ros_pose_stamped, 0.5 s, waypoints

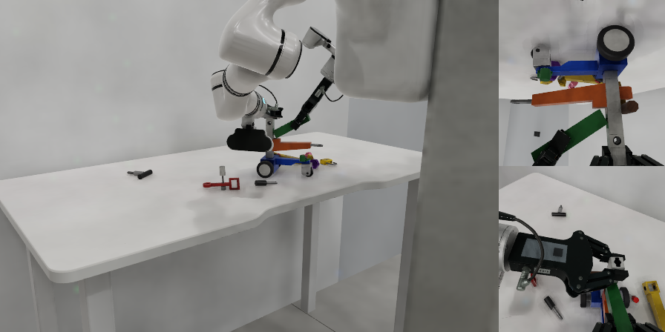R 297 -55 135, 48 29 -83, 53 -85 2, 18. L 356 -20 155, 51 -82 -26, 85 53 0, 18. Camera -465 763 318, 73 -63 -26, -65 -76 0
right_pose: {position: {x: 0.2973, y: -0.0554, z: 0.1353}, orientation: {x: -0.919, y: -0.266, z: -0.283, w: 0.074}}
right_gripper: {position: 0.0179}
left_pose: {position: {x: 0.3564, y: -0.0196, z: 0.1548}, orientation: {x: 0.386, y: 0.694, z: -0.296, w: 0.531}}
left_gripper: {position: 0.0180}

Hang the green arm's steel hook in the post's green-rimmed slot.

right_pose: {position: {x: 0.3272, y: -0.0368, z: 0.1345}, orientation: {x: -0.919, y: -0.266, z: -0.282, w: 0.072}}
right_gripper: {position: 0.0000}
left_pose: {position: {x: 0.3869, y: -0.0007, z: 0.1546}, orientation: {x: 0.386, y: 0.694, z: -0.295, w: 0.532}}
left_gripper: {position: 0.0000}
